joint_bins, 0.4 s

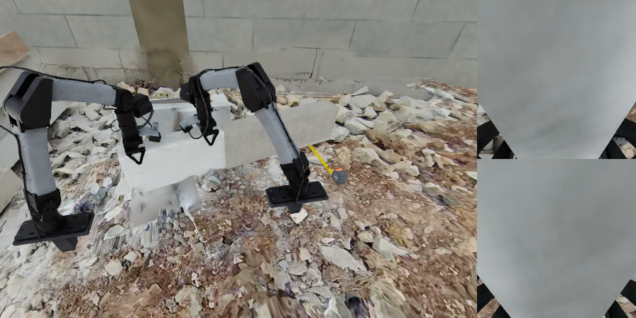R joints 42 128 109 -72 0 -62, 320 -110 169, 0 -1 -100, 97 24 0, 92. L joints -43 108 81 -63 0 33, 253 164 169, -1 1 -100, -97 -24 1, 92. Camera -553 -90 783, 75 -13 -65, -18 -98 0

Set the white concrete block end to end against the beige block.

130 143 120 133 124 129 145 128 137 117 126 124 127 145
